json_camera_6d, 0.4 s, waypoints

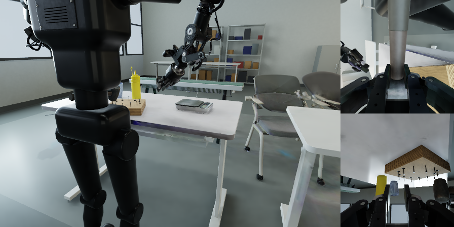R -47 -127 988, -49 42 76, -77 20 -61, 25. L -329 -109 1014, 78 56 -29, -44 81 39, 25. Camera 339, 0 -95 -31
{"right": {"position": [-0.047, -0.127, 0.988], "rotation": [0.412, 0.884, -0.223, -0.765, 0.202, -0.611], "gripper": 0.025}, "left": {"position": [-0.329, -0.109, 1.014], "rotation": [-0.452, 0.177, -0.874, -0.441, 0.807, 0.392], "gripper": 0.025}}

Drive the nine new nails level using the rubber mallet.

{"right": {"position": [-0.047, -0.127, 0.988], "rotation": [0.412, 0.884, -0.222, -0.764, 0.203, -0.612], "gripper": 0.026}, "left": {"position": [-0.366, -0.164, 1.041], "rotation": [-0.580, 0.389, -0.716, -0.447, 0.583, 0.679], "gripper": 0.000}}
